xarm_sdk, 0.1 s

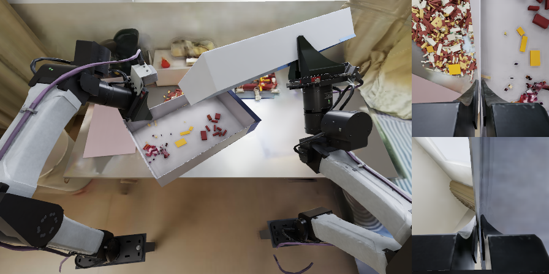R 332 -221 466, 75 10 65, 60 30 -74, 4. L 353 149 237, 24 -65 -72, -88 -46 12, 4. Camera -1 2 719, 48 -4 -88, -9 -100 -1
right.set_servo_cartesian([331.8, -221.4, 466.1, -48.6, 9.4, -74.4])
right.set_gripper_position(42)
left.set_servo_cartesian([352.7, 148.8, 236.9, 170.9, -42.9, -56.1])
left.set_gripper_position(43)

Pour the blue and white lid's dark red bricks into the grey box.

right.set_servo_cartesian([325.9, -225.1, 488.3, -50.7, 4.7, -73.2])
right.set_gripper_position(0)
left.set_servo_cartesian([353.6, 166.6, 227.6, 171.0, -42.9, -56.1])
left.set_gripper_position(0)
